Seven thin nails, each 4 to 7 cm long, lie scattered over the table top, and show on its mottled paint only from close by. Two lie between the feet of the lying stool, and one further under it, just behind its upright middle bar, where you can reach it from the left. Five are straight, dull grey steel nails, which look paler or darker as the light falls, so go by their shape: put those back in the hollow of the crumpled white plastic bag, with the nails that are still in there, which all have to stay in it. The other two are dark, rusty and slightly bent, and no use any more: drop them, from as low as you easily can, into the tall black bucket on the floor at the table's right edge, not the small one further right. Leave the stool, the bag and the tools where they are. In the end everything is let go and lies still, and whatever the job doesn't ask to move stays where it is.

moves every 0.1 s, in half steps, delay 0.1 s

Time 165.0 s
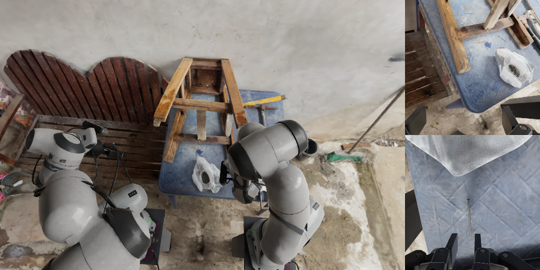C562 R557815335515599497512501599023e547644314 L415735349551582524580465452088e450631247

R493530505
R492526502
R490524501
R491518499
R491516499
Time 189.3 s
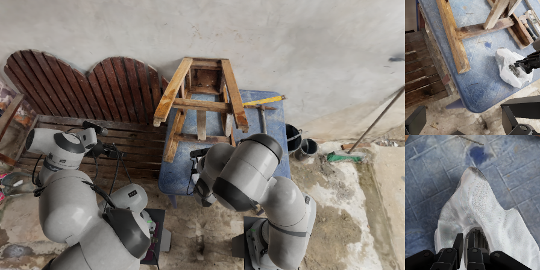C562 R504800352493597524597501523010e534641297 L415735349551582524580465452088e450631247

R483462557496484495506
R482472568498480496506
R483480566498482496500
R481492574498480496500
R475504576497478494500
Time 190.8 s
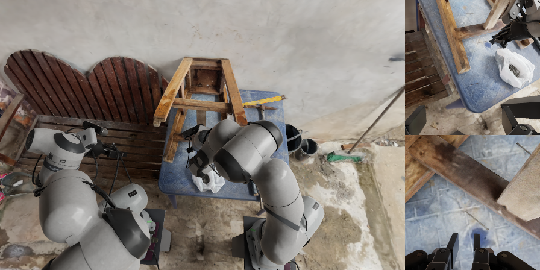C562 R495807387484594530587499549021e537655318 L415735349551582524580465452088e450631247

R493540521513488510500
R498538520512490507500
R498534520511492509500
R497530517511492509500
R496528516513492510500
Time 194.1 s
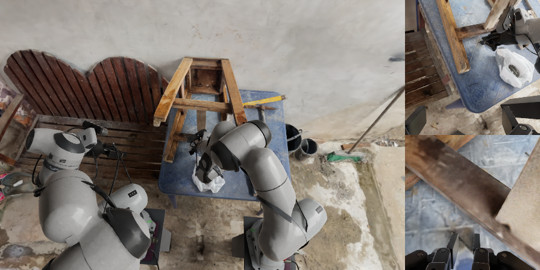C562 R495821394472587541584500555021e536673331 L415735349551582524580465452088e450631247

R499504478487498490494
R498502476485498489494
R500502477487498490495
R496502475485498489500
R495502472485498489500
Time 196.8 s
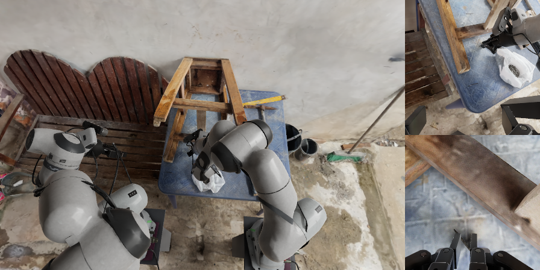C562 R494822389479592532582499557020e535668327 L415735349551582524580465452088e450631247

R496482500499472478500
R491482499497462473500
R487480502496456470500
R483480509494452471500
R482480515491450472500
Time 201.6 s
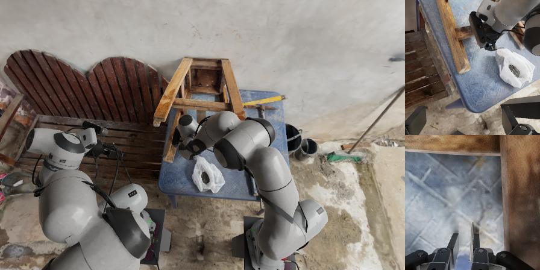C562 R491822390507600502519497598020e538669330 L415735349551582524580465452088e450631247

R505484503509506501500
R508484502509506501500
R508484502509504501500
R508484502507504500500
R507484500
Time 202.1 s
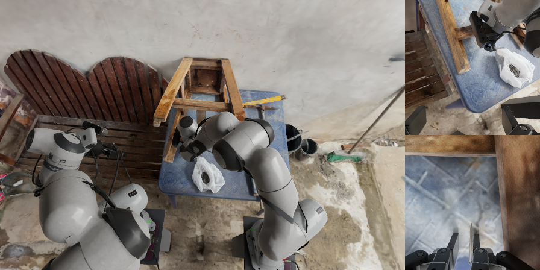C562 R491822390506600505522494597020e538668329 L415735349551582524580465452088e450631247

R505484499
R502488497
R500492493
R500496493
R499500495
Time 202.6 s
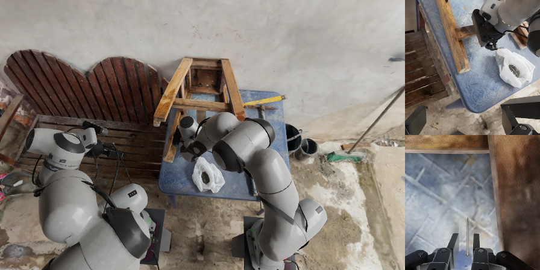C562 R492820391507600506522492597020e537667328 L415735349551582524580465452088e450631247

R498502496
R497504498
R498502499
R497502501
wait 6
R499508502
R499512502
R499514502
R499518502
R498518503
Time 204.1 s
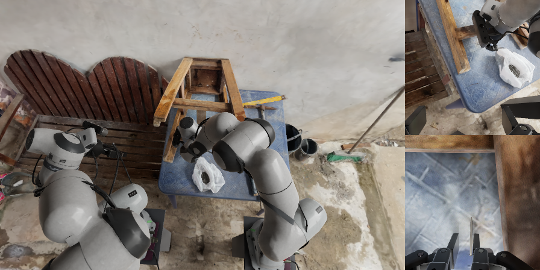C562 R492820390507600506522493597020e537667328 L415735349551582524580465452088e450631247

R497518505
R496516507499500502491
R493514508496500502491
R493512508496500502485
R496510507496500502493
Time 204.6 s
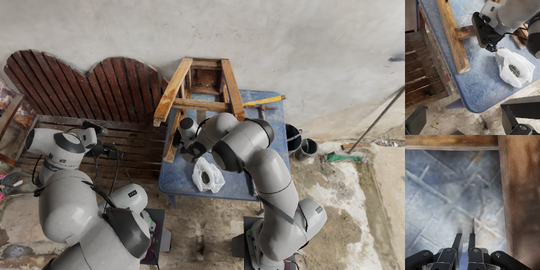C562 R492822389507600505522494597010e537668328 L415735349551582524580465452088e450631247

R499510506497500501489
R500510504
R498496503
R500482500
R499460495
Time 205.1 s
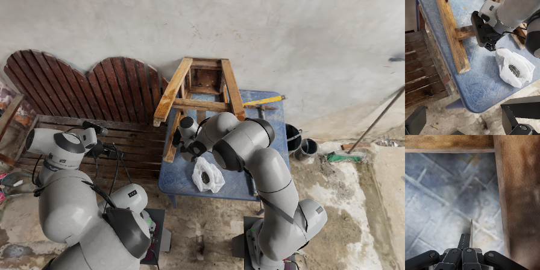C562 R492822390507600504523494597000e538668329 L415735349551582524580465452088e450631247

R499440486
R502444485
R504452484
R511468481
R514478480
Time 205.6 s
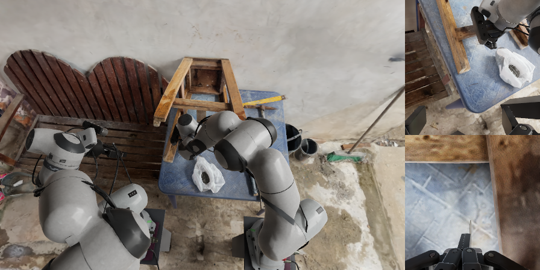C562 R490816391506600505523494597000e539665328 L415735349551582524580465452088e450631247

R513484482
R512484484
R510484487
R508486491
R503490495
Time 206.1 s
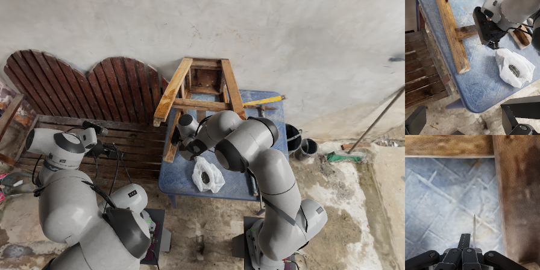C562 R491815389507600504522495597000e539663327 L415735349551582524580465452088e450631247

R501496498
hold
R499504502
R498506503
R498504503
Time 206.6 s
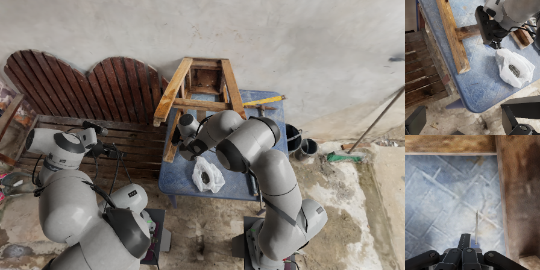C562 R492814388507600504522495597000e540662326 L415735349551582524580465452088e450631247

R498504503
R498504503
R498504503
R498504503
R498504503
R500512507499498497514
R503520511498494496512
R505530515499494495519
R505534519499494495509
R503530518499496495507
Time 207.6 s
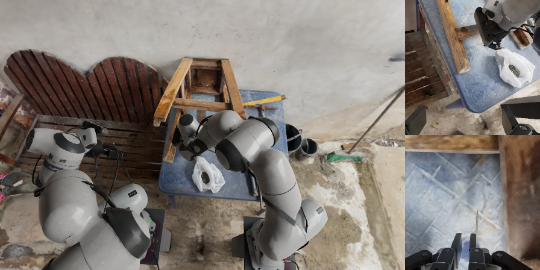C562 R493816388507600503520496598021e539663327 L415735349551582524580465452088e450631247

R503528515
R499524513
R500520512
R500520512
R500520512
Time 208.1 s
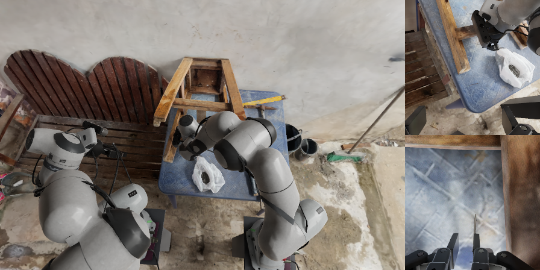C562 R493820389508600502519497598021e538667329 L415735349551582524580465452088e450631247

R500518512
R500518512
R498514511
R498510511
R498508511
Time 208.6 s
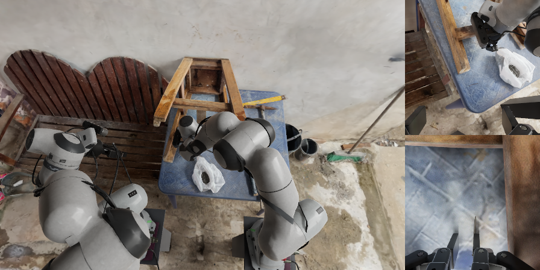C562 R493822389508600501520497598021e538668329 L415735349551582524580465452088e450631247

R499508509
R499508509
R499508509
R500504507
R501504505
R502504504
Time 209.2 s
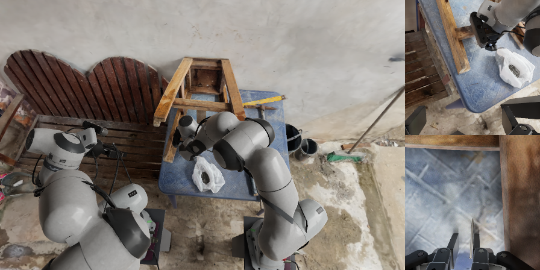C562 R492822390509600502519496598020e538669330 L415735349551582524580465452088e450631247

R502504504
R503504502
R503504502
R503506502
R503504502
R502504501
R503504502
R503504502
R502506501498502499492
R502506501496502500492
R502506501496502500485
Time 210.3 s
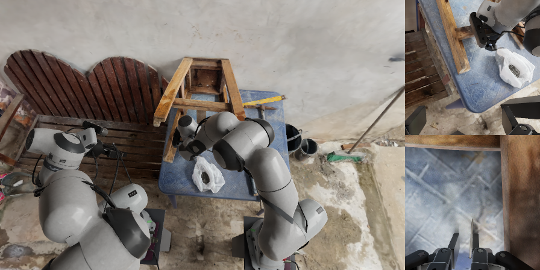C562 R493822390510600502518496598012e538669330 L415735349551582524580465452088e450631247

R501506498495502501491
R500506496496502502488
R501504494
R501488494
R500474493
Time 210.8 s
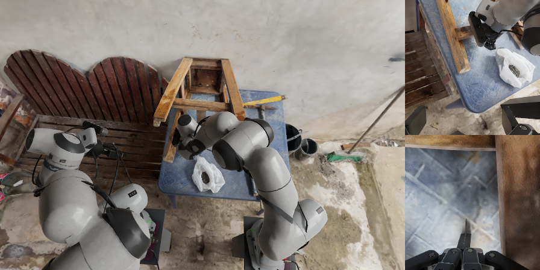C562 R493822391510599502518497598001e538669330 L415735349551582524580465452088e450631247

R500452493
R495432493
R494434490
R495440485
R498454480495500504498
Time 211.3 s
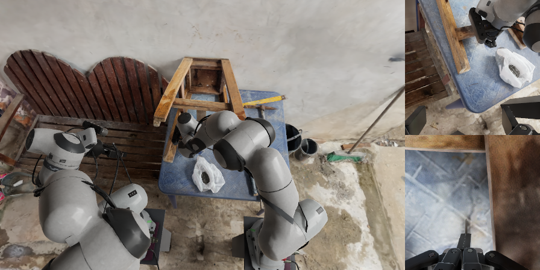C562 R493818393511599502519496598001e538668329 L415735349551582524580465452088e450631247

R498466476494500503498
R499470474494500503498
R499470474494500503498
R500472479495500504498
R503476483
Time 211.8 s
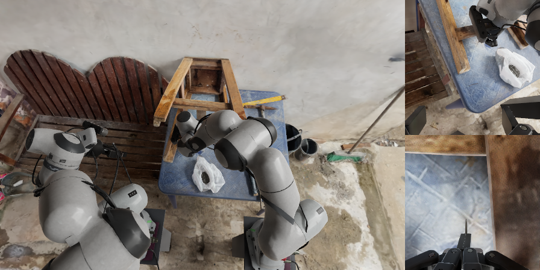C562 R492815391510600501519497598001e539666329 L415735349551582524580465452088e450631247

R504486489
R504494493
hold
R497506501
R495506504
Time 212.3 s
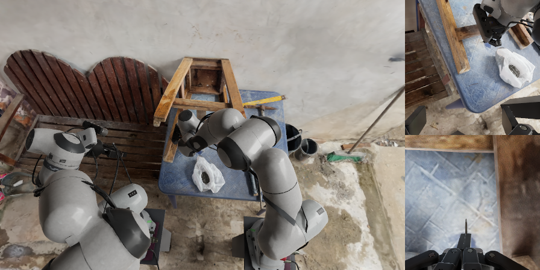C562 R493813389509600499519499598001e541662328 L415735349551582524580465452088e450631247

R495506504
R495506504
R495506504
R495504504
R495504504
R495504504
R488494493503504502498
R480484482505508503498
R473462463508520507498
R470442448509530508498
R482424439507538508498
R495412437505542507498
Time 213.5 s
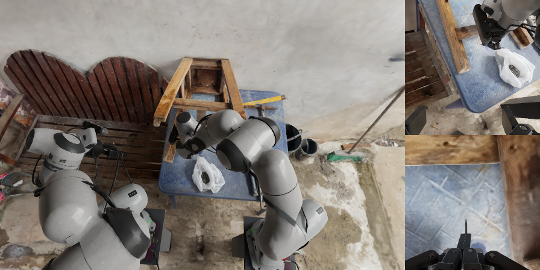C562 R487808383505600500531498595001e541658324 L415735349551582524580465452088e450631247

R513414438504546505498
R525420436504548505498
R536432433502548504498
R544442428501548503498
R548454424500550500498
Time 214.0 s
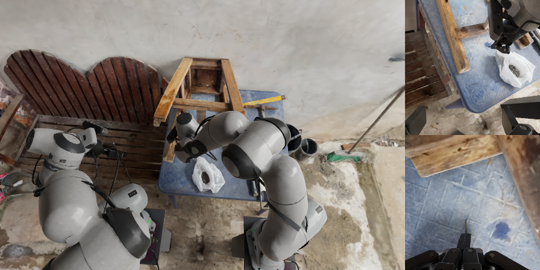C562 R488798375503600499554500584001e543648316 L415735349551582524580465452088e450631247

R551462423500550500498
R555474421501550498498
R557482420501550498498
R556492422501550498498
R555498423499550497498
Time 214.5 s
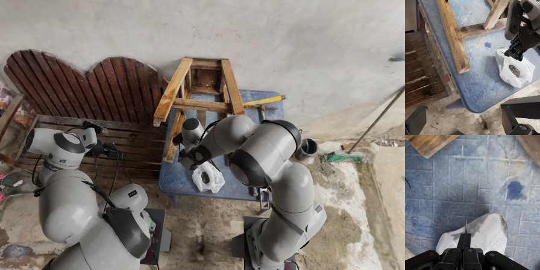C562 R497796360502600494578502563001e546641310 L415735349551582524580465452088e450631247

R555504428499548497498
R553506431500546496498
R552512433502546497498
R549514434502546497498
R541506449502536497498
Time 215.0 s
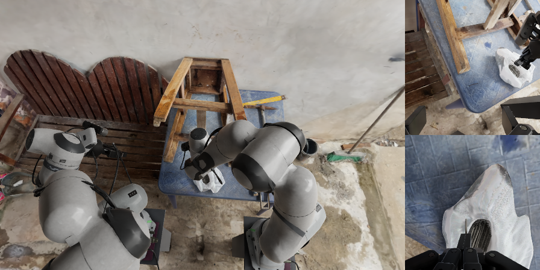C562 R504800347503599490592502540001e547639307 L415735349551582524580465452088e450631247

R531514467504526498498
R521520484505518499498
R515526490505514499498
R511532493504510498498
R510526494503508499498
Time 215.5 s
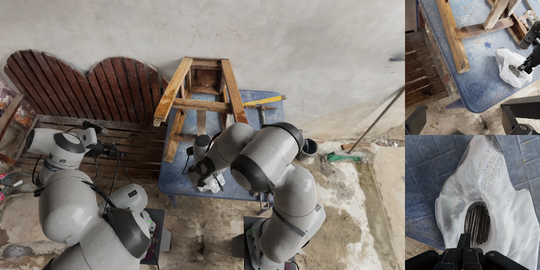C562 R507804344503599490594501533001e546639308 L415735349551582524580465452088e450631247

R507524500503506499498
R503522502504506500498
R502520504504506500498
R502522504504506500498
R501522505503506499498
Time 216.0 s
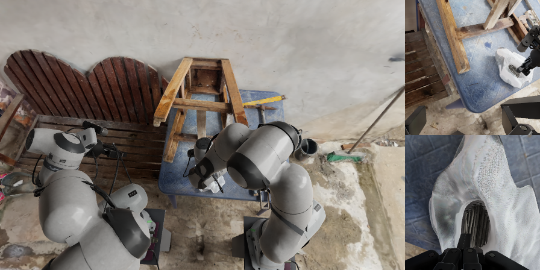C562 R508808343503599490595501532001e544642310 L415735349551582524580465452088e450631247

R500520504
R499514506
R498510508
R498504508
R499502506
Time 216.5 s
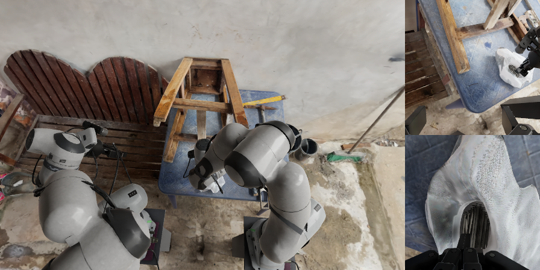C562 R508810343503599489595501532001e543644311 L415735349551582524580465452088e450631247

R499502506
R500502504
R501502505
hold
hold
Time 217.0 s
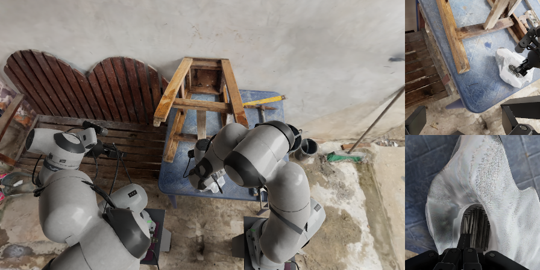C562 R508811344502600491595501530001e542644311 L415735349551582524580465452088e450631247

hold
hold
hold
hold
hold
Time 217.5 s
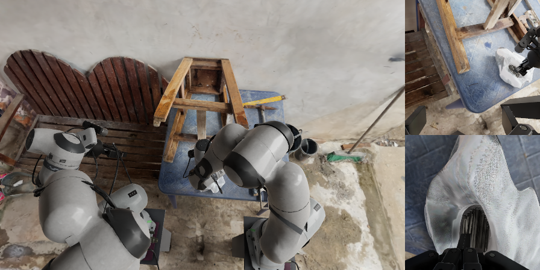C562 R508811344503600491596500530001e542644311 L415735349551582524580465452088e450631247

R501500498500498500514
R501500498500498500509
R501500498500498500508
hold
hold
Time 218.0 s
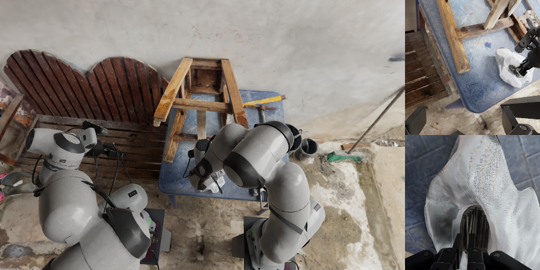C562 R508811344503600491595500530010e542644311 L415735349551582524580465452088e450631247

hold
hold
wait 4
R500480500
R500462500
R493438500500496500500
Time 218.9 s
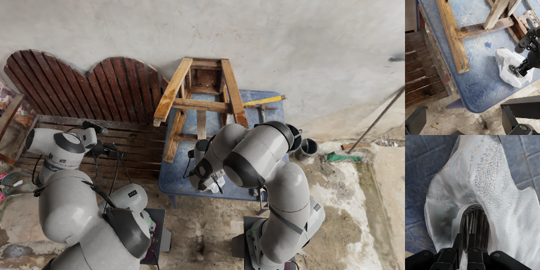C562 R508810344503600491595500530010e543643310 L415735349551582524580465452088e450631247

R488416497500492500500
R466426492499480502500
R447442488499468502500
R432464486499460502500
R422480487499456502500
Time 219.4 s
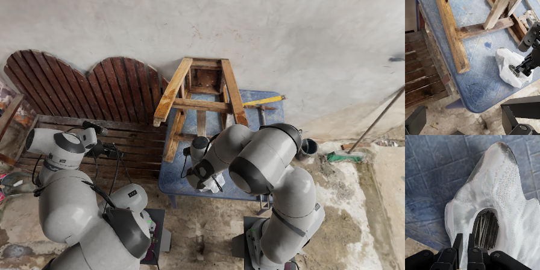C562 R499801344501600495589502545010e544639306 L415735349551582524580465452088e450631247

R419492497499454502507
R419500504499454502507
R421512512499454502508
R421522517499452502500
R418532522500450500505
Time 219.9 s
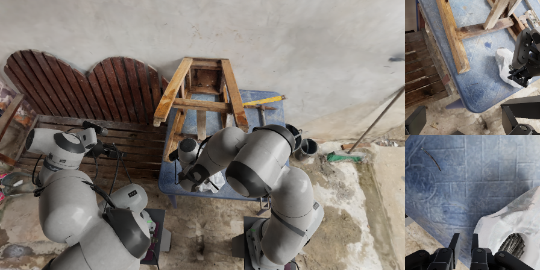C562 R486800344498600498574503568019e541642306 L415735349551582524580465452088e450631247

R416538526500450500500
R414544529500448500500
R412550533502448501500
R416552535502448501500
R417552536503450499500
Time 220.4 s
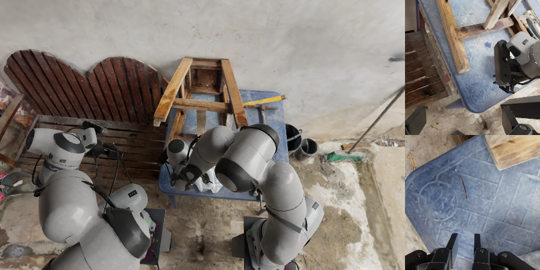C562 R471807348496600500548502588022e534650311 L415735349551582524580465452088e450631247

R427546532503458499500
R435540529503464499500
R448540523501476498500
R460540518499486497500
R469538514498494496500
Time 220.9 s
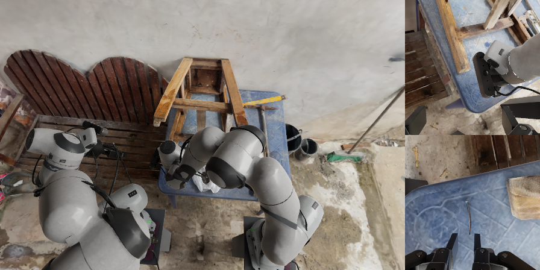C562 R461815352494600502528499596022e529660315 L415735349551582524580465452088e450631247

R477528512
R482524511
R487520511
R490520510
R491516508
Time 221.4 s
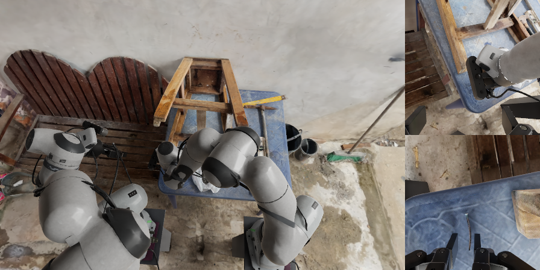C562 R459819353494600502528500596022e526664317 L415735349551582524580465452088e450631247

R492516509
R492516509
R492516509
R494514510
R494510510
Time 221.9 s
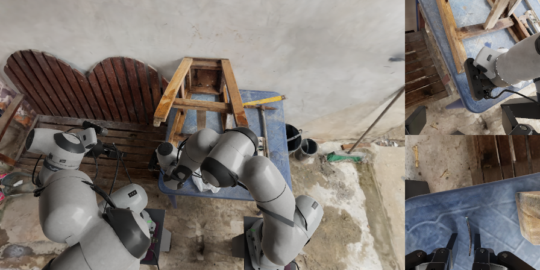C562 R459822352495600501528500596022e526666317 L415735349551582524580465452088e450631247

R494506510
R493502512
R494502510
R497502510
R499502506
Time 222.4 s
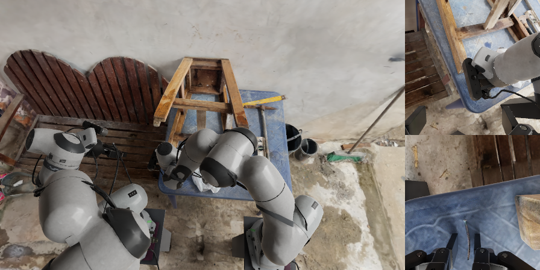C562 R458822353495600501527500596022e525667318 L415735349551582524580465452088e450631247

hold
hold
hold
hold
hold
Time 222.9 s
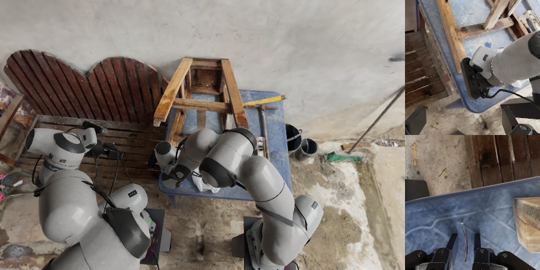C562 R458822354496600501527500596022e525668318 L415735349551582524580465452088e450631247

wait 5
R503502499500500500491
R503504499500500500491
R503504499500500500483
R504504500500500500491
R504504500500500500488
R503504502
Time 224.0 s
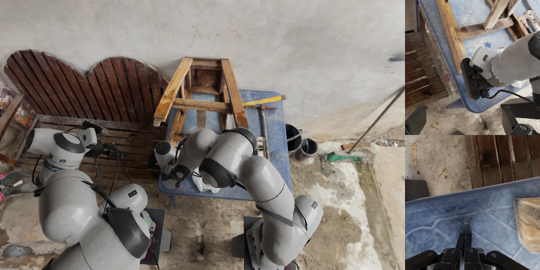C562 R458822354496600501527500596004e525668318 L415735349551582524580465452088e450631247

R504490500
R504476500
R504454500
R504434500
R504434498
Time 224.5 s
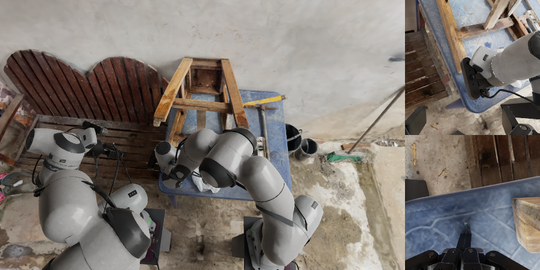C562 R458821354496600502527499596002e525667317 L415735349551582524580465452088e450631247

R506442494
R506454490
R507466488
R505470487
R504472489
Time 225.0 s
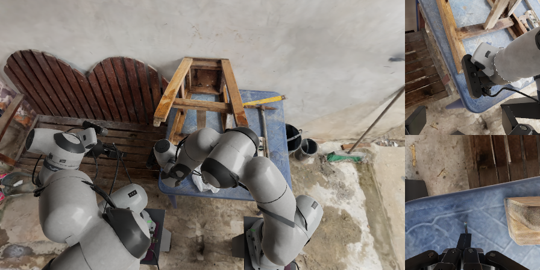C562 R458817355497600502527499596002e526664316 L415735349551582524580465452088e450631247

R503472490
R501478491
R501486494
R500496496
R499504497
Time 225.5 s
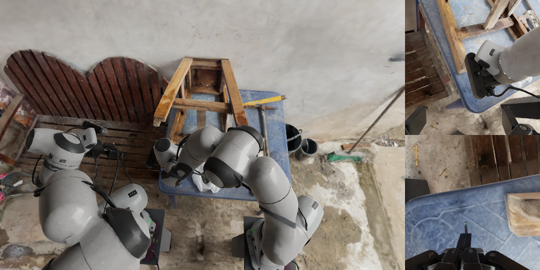C562 R459813354496600502527499596002e528661316 L415735349551582524580465452088e450631247

R498506499
R496506500
R495506501
R495506501
R496506502
R496506502
R496506502
R496504502
R495504504
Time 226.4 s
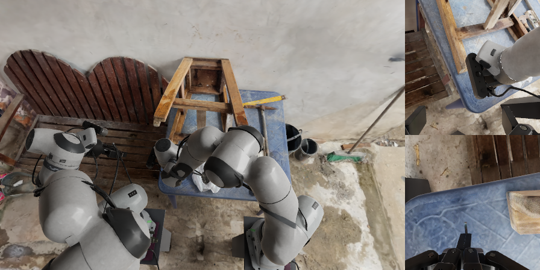C562 R459814353496600501527500596002e528661316 L415735349551582524580465452088e450631247

R495502504
R494502503
R495502504
R496502502
hold
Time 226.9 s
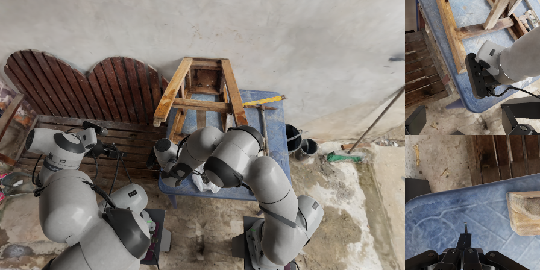C562 R458814354496600501527500596002e528661316 L415735349551582524580465452088e450631247

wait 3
R512490495500504500497
R526482492499508502497
R553470484497516501497
R577456478497522501497
R586448475500522500497
